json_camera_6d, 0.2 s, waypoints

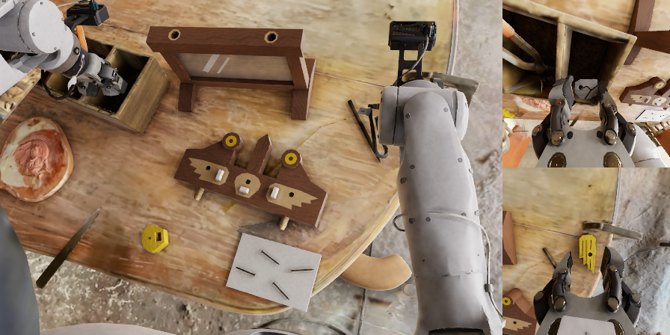R 283 -129 839, 27 -28 92, 96 7 -26, 55. L -273 -160 934, 26 19 95, 95 11 -28, 42. Camera 851, -23 -33 -92
{"right": {"position": [0.283, -0.129, 0.839], "rotation": [-0.009, -0.958, -0.285, 0.963, 0.069, -0.262], "gripper": 0.055}, "left": {"position": [-0.273, -0.160, 0.934], "rotation": [0.154, -0.976, 0.153, 0.954, 0.107, -0.278], "gripper": 0.042}}

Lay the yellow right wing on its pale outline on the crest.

{"right": {"position": [0.283, -0.129, 0.839], "rotation": [-0.009, -0.958, -0.286, 0.963, 0.069, -0.261], "gripper": 0.055}, "left": {"position": [-0.272, -0.157, 0.941], "rotation": [0.153, -0.976, 0.154, 0.955, 0.105, -0.278], "gripper": 0.000}}
